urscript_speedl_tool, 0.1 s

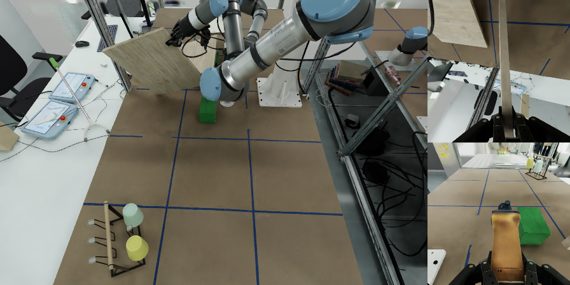R 80 862 1046, -6 70 -71, -100 -2 7, 55. L -211 552 953, -75 62 24, -7 28 -96, 18. Camera 1000, -1 82 57, 100 1 0

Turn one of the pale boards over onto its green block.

speedl(in_tool([-0.047, -0.013, 0.036, 0.00, 0.00, 0.00]), a=5) # right
rq_move(213) # right
speedl(in_tool([0.018, -0.026, -0.007, -0.11, -0.03, -0.18]), a=5) # left
rq_move(255) # left
